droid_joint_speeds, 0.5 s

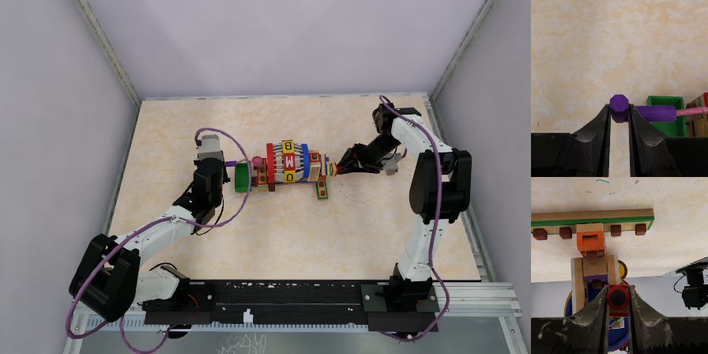R joints 3 115 91 -69 -29 87, 359 -174 104, -10 48 -87, -99 -10 5, 17. L joints -29 72 33 19 -32 -11, 361 205 153, 95 8 -29, 9 -100 1, 16. Camera -157 25 959, 50 4 -87, 1 -100 -4

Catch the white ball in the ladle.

[0.00, 0.13, 0.42, -0.29, -0.01, 0.02, 0.96, 0.00, 0.00, 0.00, 0.00, 0.00, 0.00, 0.99]
